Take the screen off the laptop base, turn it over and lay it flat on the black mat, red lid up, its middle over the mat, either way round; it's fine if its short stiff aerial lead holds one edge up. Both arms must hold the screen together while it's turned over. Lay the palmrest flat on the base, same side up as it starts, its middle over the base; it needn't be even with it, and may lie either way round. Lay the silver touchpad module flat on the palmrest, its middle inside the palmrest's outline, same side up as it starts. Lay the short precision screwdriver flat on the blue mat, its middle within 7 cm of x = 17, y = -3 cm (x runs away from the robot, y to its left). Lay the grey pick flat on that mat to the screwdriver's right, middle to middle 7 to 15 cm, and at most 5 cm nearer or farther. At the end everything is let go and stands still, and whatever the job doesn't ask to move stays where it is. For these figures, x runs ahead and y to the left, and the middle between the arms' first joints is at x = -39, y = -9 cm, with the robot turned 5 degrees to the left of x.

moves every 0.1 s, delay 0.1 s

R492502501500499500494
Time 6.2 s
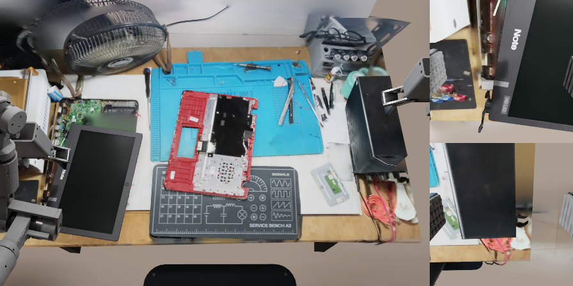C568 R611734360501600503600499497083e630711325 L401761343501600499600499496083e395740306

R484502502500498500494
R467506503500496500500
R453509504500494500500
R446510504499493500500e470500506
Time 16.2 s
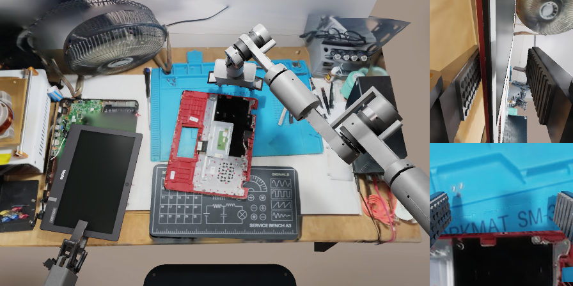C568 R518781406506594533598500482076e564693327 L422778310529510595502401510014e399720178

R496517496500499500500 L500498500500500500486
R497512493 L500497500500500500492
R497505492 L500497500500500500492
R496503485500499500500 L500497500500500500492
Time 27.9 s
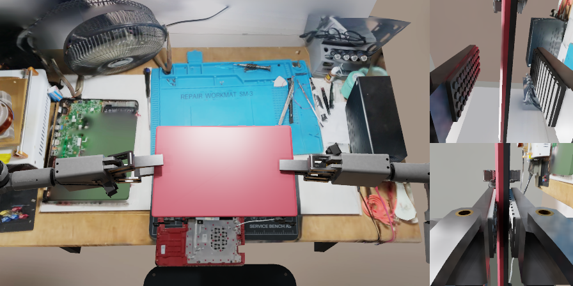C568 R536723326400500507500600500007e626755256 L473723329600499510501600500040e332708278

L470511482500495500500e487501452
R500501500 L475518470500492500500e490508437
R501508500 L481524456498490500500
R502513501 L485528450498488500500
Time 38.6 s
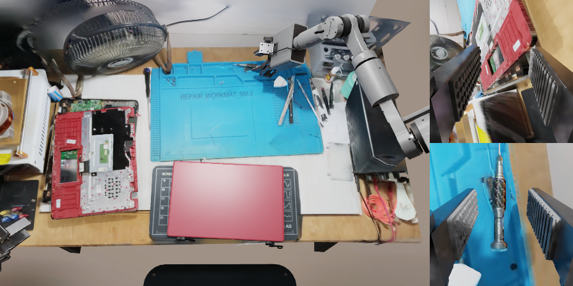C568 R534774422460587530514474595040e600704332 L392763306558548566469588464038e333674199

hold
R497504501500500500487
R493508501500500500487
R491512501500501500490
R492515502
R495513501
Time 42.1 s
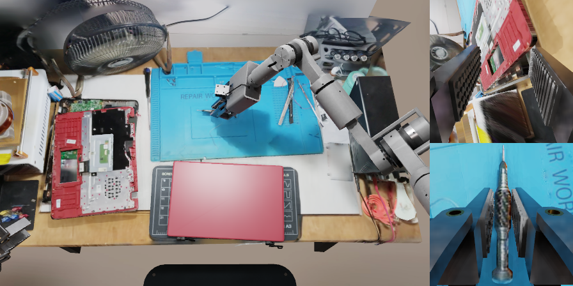C568 R504779386456590507515500599014e589711327 L392763306558548566469588464038e333674199

R500503500
hold
hold
hold
R500500500499500500539
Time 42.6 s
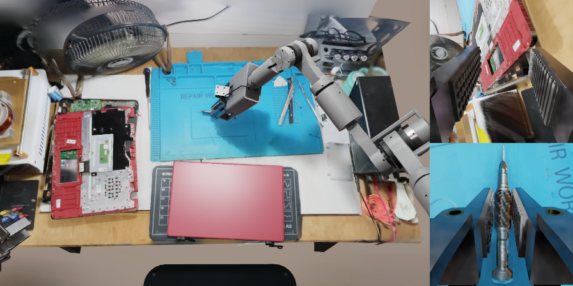C568 R504780386456590507515500599014e589712327 L392763306558548566469588464038e333674199

R500500500499500500539
R500500500500500500531
R500500500500500500512
hold
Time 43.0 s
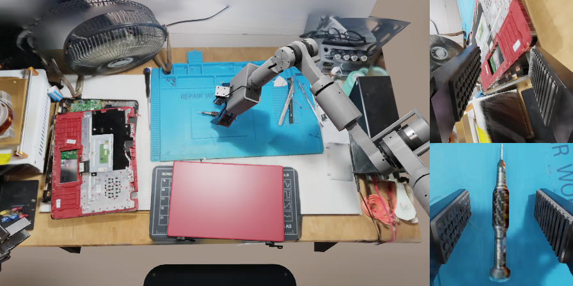C568 R504780386457590507515500599051e588712327 L392763306558548566469588464038e333674199

hold
hold
R500496500
R501491501
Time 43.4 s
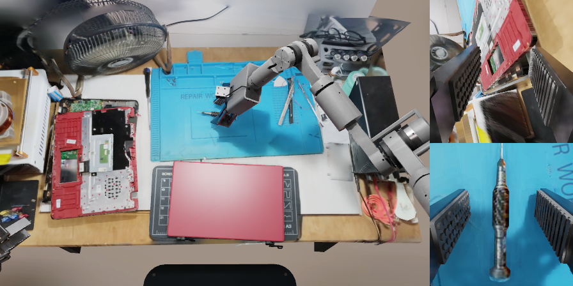C568 R504780386457590506515500599051e589712327 L392763306558548566469588464038e333674199

R512486508499504498500
R523483515499508496500
R537486524498512495500
R547491530497516493500
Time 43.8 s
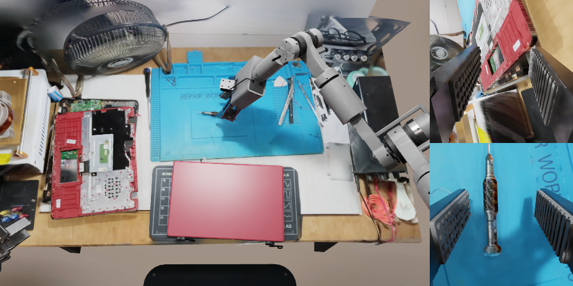C568 R512774391461592508525502597051e591707329 L392763306558548566469588464038e333674199

R552496532497517492500
R551498532497517493500
R551504532497517493500
R551507531497517493500
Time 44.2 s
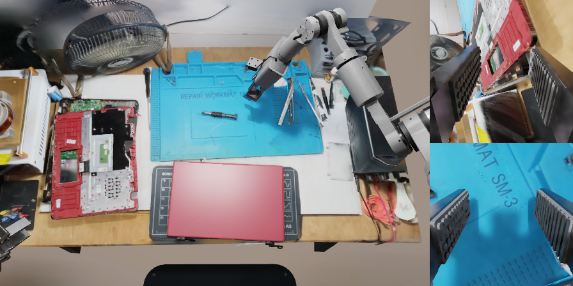C568 R535775404475596511549503587051e594700333 L392763306558548566469588464038e333674199

R541512524498514494500
R530516519498511495500
R516515509498506498500
R503509502
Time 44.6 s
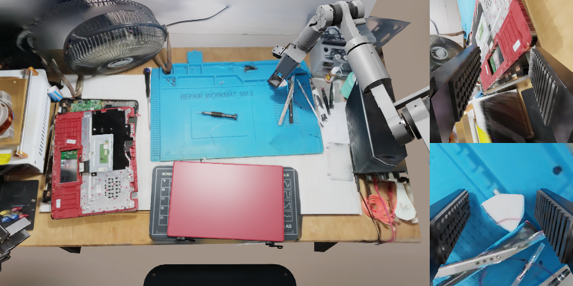C568 R550781413485598513564500577051e592693336 L392763306558548566469588464038e333674199

R500506500
hold
hold
hold
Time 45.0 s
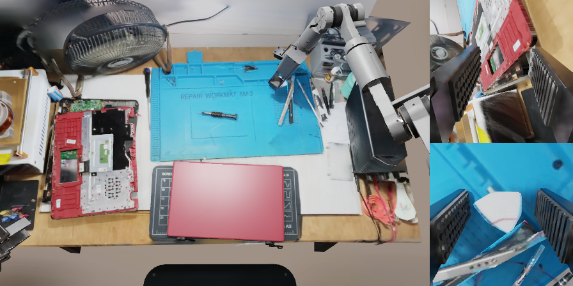C568 R550782412484598512564501577051e591692336 L392763306558548566469588464038e333674199

hold
R498500500
R496501500501500499500
R496503499
R497505499
R499504500
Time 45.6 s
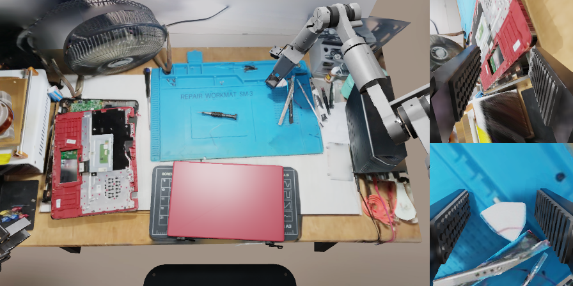C568 R547782413484598513564500577051e590692335 L392763306558548566469588464038e333674199

R499503499
R500502500
hold
hold
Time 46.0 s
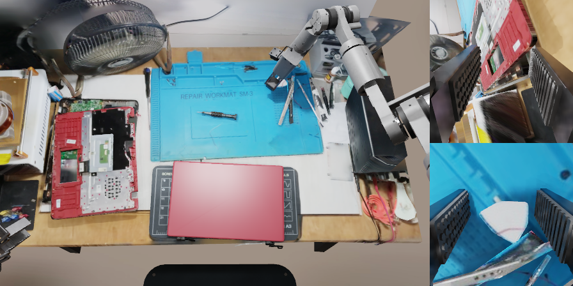C568 R547783412484598513563500577052e590692335 L392763306558548566469588464038e333674199

hold
hold
R501500499
R502499499
R503499499
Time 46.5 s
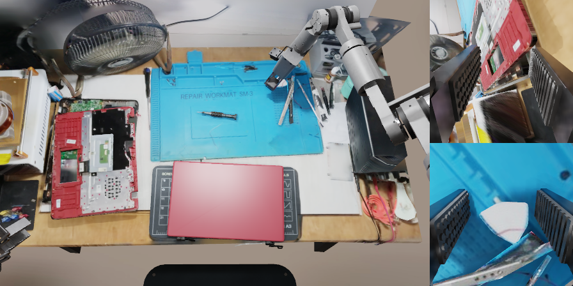C568 R547783412484598513563500577052e590693335 L392763306558548566469588464038e333674199

R502498499
hold
hold
hold
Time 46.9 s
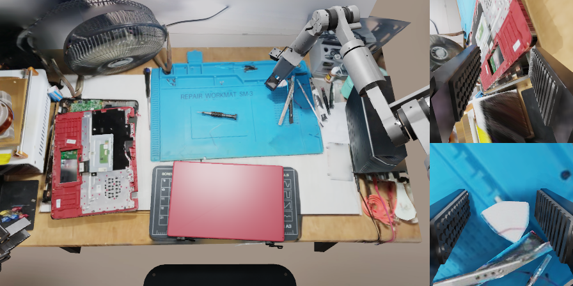C568 R547783412484598513563500577052e591694335 L392763306558548566469588464038e333674199

hold
R501500500500501500495
R502500500500501500495
R502500500500500500495
R501499500500500500494
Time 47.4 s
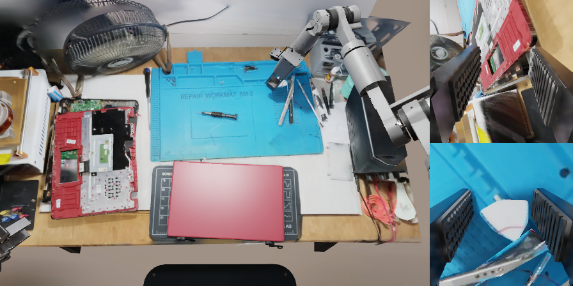C568 R548783412484598513564500577046e591694335 L392763306558548566469588464038e333674199

R500500500500500500494
R500500500500500500494
R500499500500500500494
R501500500500500500495
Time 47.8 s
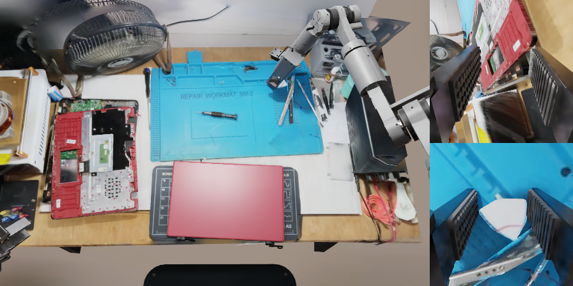C568 R548783412484598513564500577039e592694335 L392763306558548566469588464038e333674199

R500500501500500500495
R500501500500500500494
R500500499500500500495
R500500500500500500494
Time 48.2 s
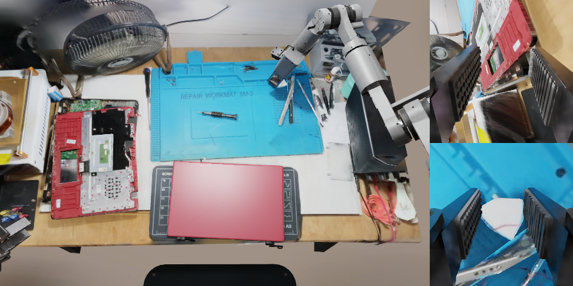C568 R548782413484598514564500577030e592694335 L392763306558548566469588464038e333674199

R501500500500500500494
R500500500500500500495
R500501500500500500494
R500500500500500500494
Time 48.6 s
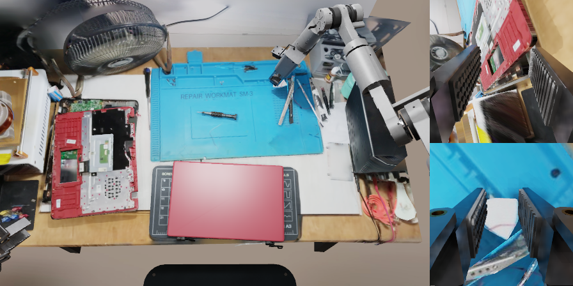C568 R548782413484598514565500576025e592694335 L392763306558548566469588464038e333674199

R500500500500500500495
R500500500500500500494
R500500500500500500494
R500500499500500500495
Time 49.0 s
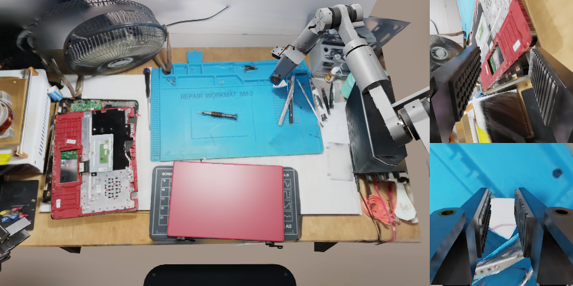C568 R548782413483598514565500576016e592694335 L392763306558548566469588464038e333674199

R500500499500500500495
R500501500500500500495
R500500500500500500495
R500500500500500500495
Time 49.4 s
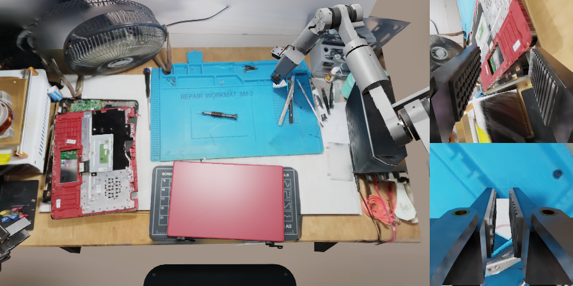C568 R548782413483598514564500577004e592694335 L392763306558548566469588464038e333674199

hold
hold
hold
hold
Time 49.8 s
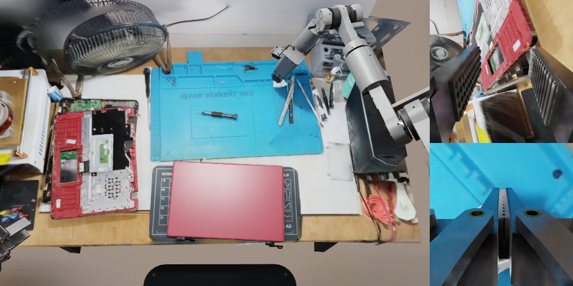C568 R548782413483598514564500576000e592694335 L392763306558548566469588464038e333674199

R500499499500500500540
R500498499500500500540
R499499497500500500540
R499500497500500500525
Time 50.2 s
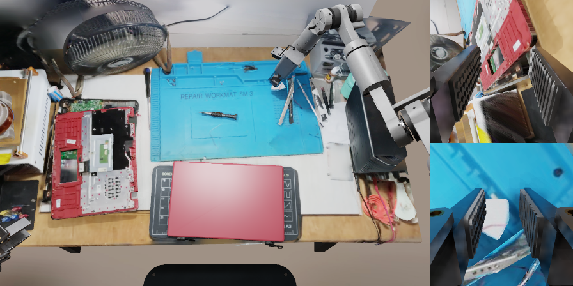C568 R548782412484598514564500577034e593695335 L392763306558548566469588464038e333674199

R499500498500500500512
R499500499500500500506
hold
hold
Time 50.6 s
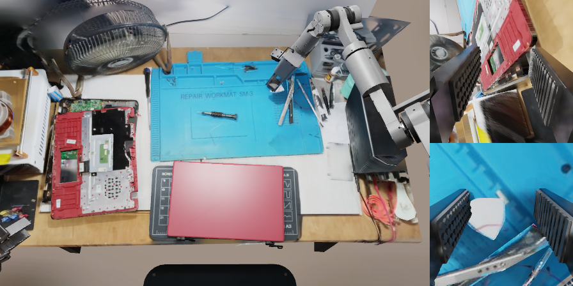C568 R548783411484598514564500577050e593696335 L392763306558548566469588464038e333674199

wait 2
R500496500
R499492499
R496495495499501499500
R493499491498502498500
R493501492
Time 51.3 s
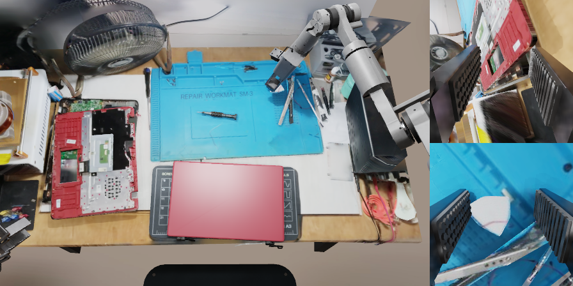C568 R547781409486598512566500576050e594696335 L392763306558548566469588464038e333674199

R495503495
R498503498
hold
hold
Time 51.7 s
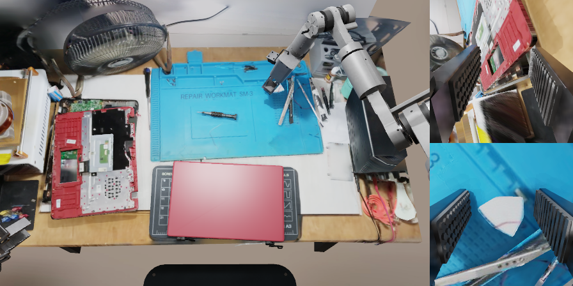C568 R546781408486598512565500576050e593697334 L392763306558548566469588464038e333674199

hold
R500502499
R500505499
R500506499
R500505499
R500503500
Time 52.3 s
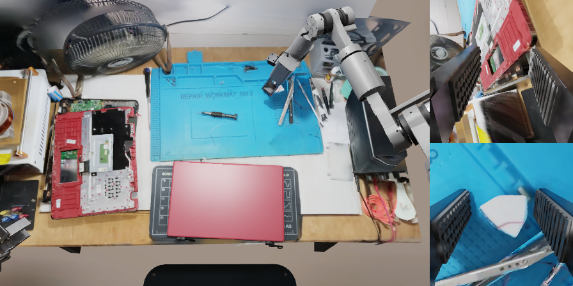C568 R546783407486598512566501575050e593698334 L392763306558548566469588464038e333674199

hold
hold
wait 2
R500500500500500500495
R500499500500500500495
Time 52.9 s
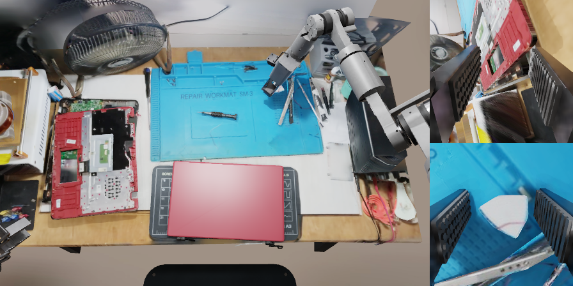C568 R546783407486598512566501575050e593698334 L392763306558548566469588464038e333674199

R500499500500500500495
R500500499500500500493
R500500500500500500493
R500500500500500500493
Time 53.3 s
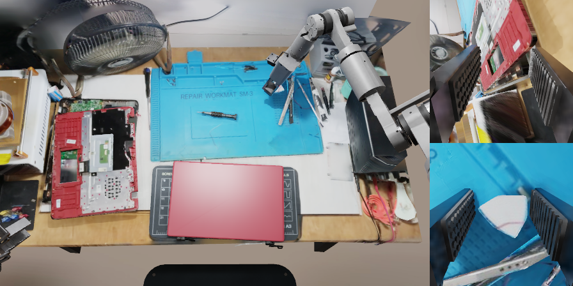C568 R546783408486598512566500575040e593698334 L392763306558548566469588464038e333674199

R500500499500500500493
R500500499500500500495
R500500500500500500493
R500500500499501500493
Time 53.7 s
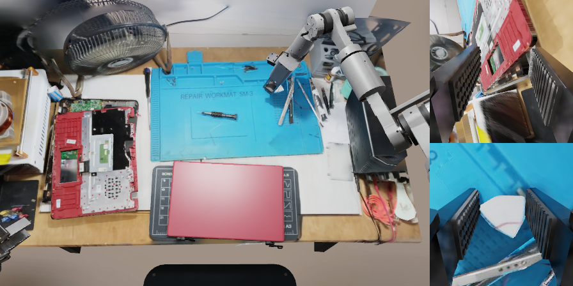C568 R546783408486598512565500576036e593698334 L392763306558548566469588464038e333674199

R500500500499501500495
R500500499500500500507
hold
hold
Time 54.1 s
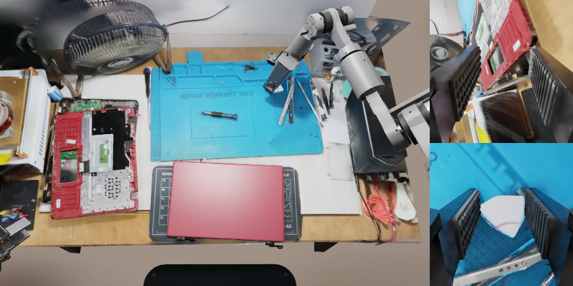C568 R545783408486598512566500576036e592697334 L392763306558548566469588464038e333674199

hold
hold
R498498499
R497495498
R492491490
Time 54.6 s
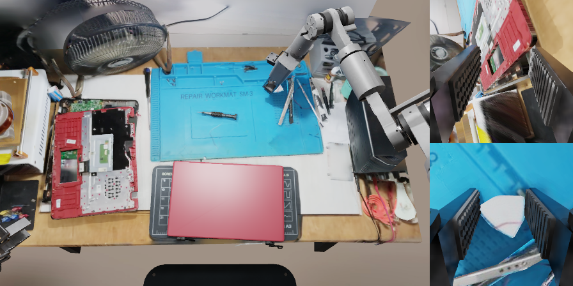C568 R545782407486598512566500575036e593699334 L392763306558548566469588464038e333674199

R488488483
R484492472
R481496465
R480501463
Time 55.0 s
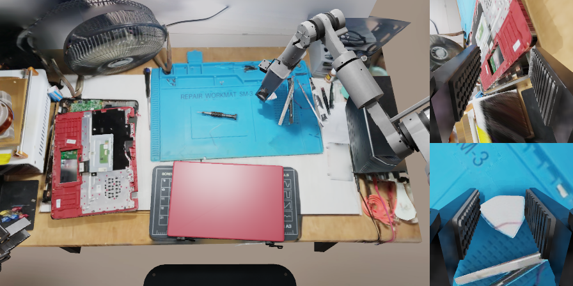C568 R538779396486598512566500575036e595704331 L392763306558548566469588464038e333674199

R479504464
R484507473
R490509482
R496508492
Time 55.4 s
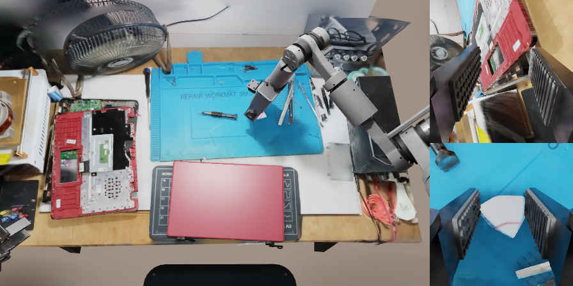C568 R531781385486598511566501575036e597711328 L392763306558548566469588464038e333674199

R498506498
R499502499
hold
hold
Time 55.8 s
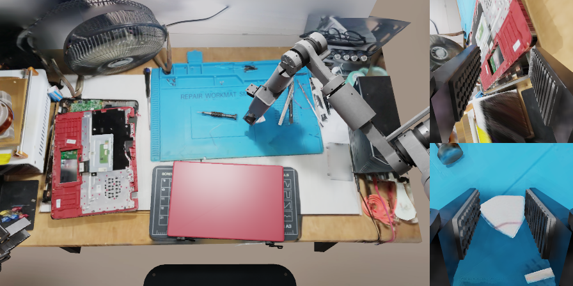C568 R531783384486598511566501575036e597712327 L392763306558548566469588464038e333674199

hold
R500500499500500500517
R500500500500500500517
R500493500500500500514
R500487500500500500505
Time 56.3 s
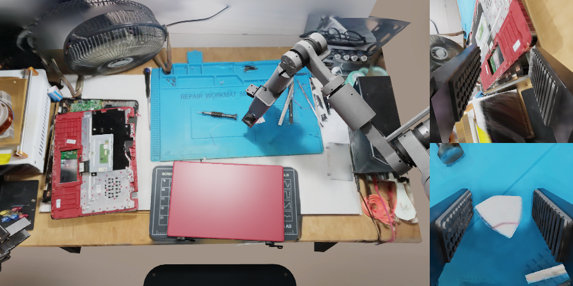C568 R531783384486598511566501575051e597712328 L392763306558548566469588464038e333674199

R505479495
R510472489
R519470480
R525470473
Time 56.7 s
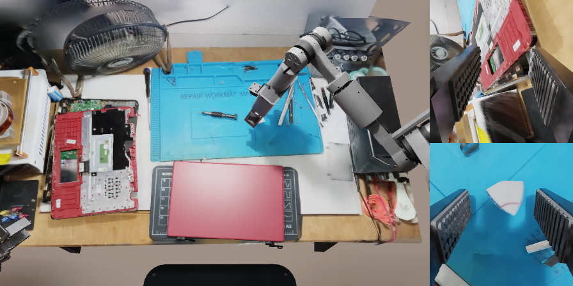C568 R534772378486598511565501576051e602711328 L392763306558548566469588464038e333674199

R528472471
R528473471
R521481479
R514488487
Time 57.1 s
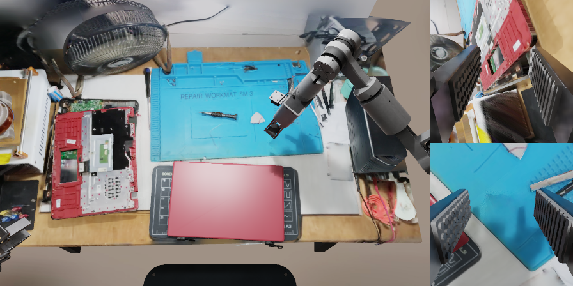C568 R545761366487599511565501576051e613712327 L392763306558548566469588464038e333674199

R506494494
R502499499
hold
hold
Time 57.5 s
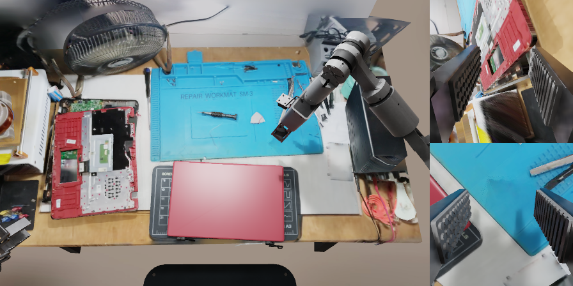C568 R547760364487599511565500576051e615712327 L392763306558548566469588464038e333674199

hold
hold
hold
hold
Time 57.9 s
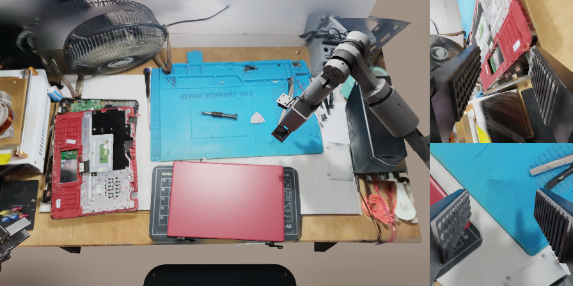C568 R547760364487599511565500576051e615712327 L392763306558548566469588464038e333674199

hold
hold
hold
hold
